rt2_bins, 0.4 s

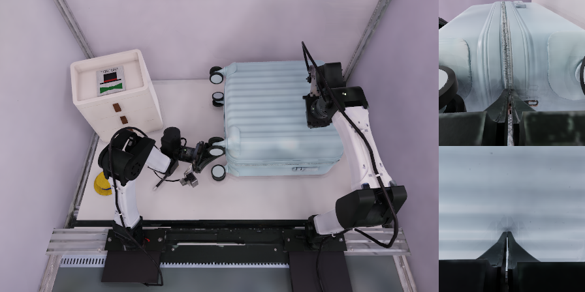R 313 -291 265, 53 -3 -85, 6 -100 7, 0. L 284 6 127, -24 -97 -4, 0 4 -100, 0. Camera -198 -24 971, 52 4 -85, 1 -100 -4

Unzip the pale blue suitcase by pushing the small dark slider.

0 128 128 128 128 128 128 255 128 128 128 127 128 127 255
